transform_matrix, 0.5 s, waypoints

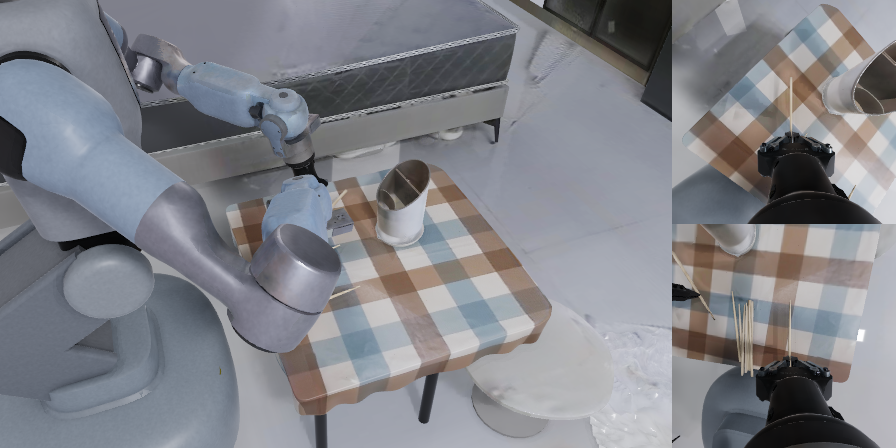R 331 -127 59, -1 10 -99, 11 -99 -10, 5. L 454 120 60, 21 -7 -98, 64 -74 19, 4. Camera 121 -862 977, 26 69 -67, 93 -36 0
right matrix: 0.994 0.111 -0.015 0.331 0.112 -0.988 0.103 -0.127 -0.003 -0.104 -0.995 0.059; gripper: 0.005
left matrix: 0.736 0.644 0.207 0.454 0.668 -0.741 -0.066 0.120 0.111 0.187 -0.976 0.060; gripper: 0.004

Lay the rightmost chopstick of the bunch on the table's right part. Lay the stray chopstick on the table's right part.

right matrix: 0.995 0.094 -0.021 0.343 0.096 -0.979 0.181 -0.206 -0.004 -0.182 -0.983 0.057; gripper: 0.000
left matrix: 0.961 0.196 0.194 0.393 0.246 -0.929 -0.277 -0.045 0.126 0.314 -0.941 0.063; gripper: 0.000
